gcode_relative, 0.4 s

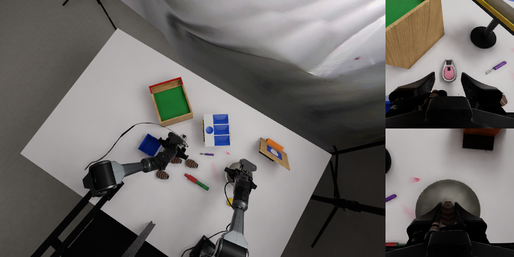R 394 -234 58, 26 0 -96, 1 -100 0, 27. L 361 105 56, 57 1 -82, -2 -100 -2, 59. Camera 276 -30 1187, 16 10 -98, 54 -84 0

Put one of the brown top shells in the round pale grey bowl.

T1 G91 G1 X-0.5 Y0.0 Z-9.3 A0.0 B0.0 C0.0 S24.1
T2 G91 G1 X0.4 Y-1.6 Z-2.1 A-0.3 B-0.4 C0.4 S60.4
